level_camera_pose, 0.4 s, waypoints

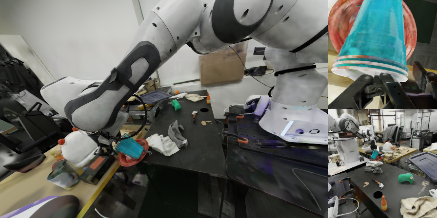R -308 325 303, -3 99 16, -22 15 -96, 37. Camera 463, -11 46 88, 97 22 0
R423581326497599516478515404037

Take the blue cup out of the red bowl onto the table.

R422582326496599515478514403038
